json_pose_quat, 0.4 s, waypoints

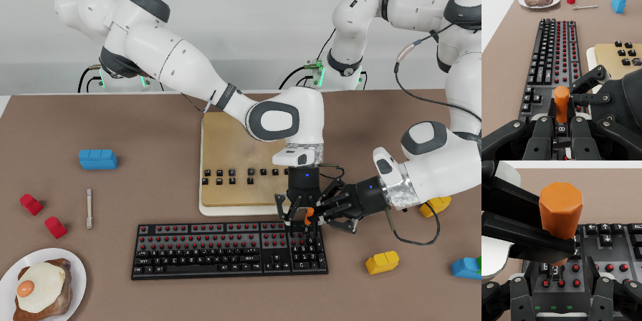R 688 152 59, 75 -1 -66, -1 -100 0, 56. L 685 162 141, 1 -82 -58, -100 0 -1, 14. Camera 1059 -31 876, -58 4 -81, 4 100 2
{"right": {"position": [0.688, 0.152, 0.059], "rotation": [0.004, 0.910, -0.006, 0.413], "gripper": 0.056}, "left": {"position": [0.685, 0.162, 0.141], "rotation": [0.323, 0.628, -0.627, 0.328], "gripper": 0.014}}

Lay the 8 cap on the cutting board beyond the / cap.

{"right": {"position": [0.685, 0.153, 0.066], "rotation": [0.001, 0.915, 0.000, 0.405], "gripper": 0.057}, "left": {"position": [0.685, 0.161, 0.138], "rotation": [0.329, 0.628, -0.625, 0.327], "gripper": 0.000}}
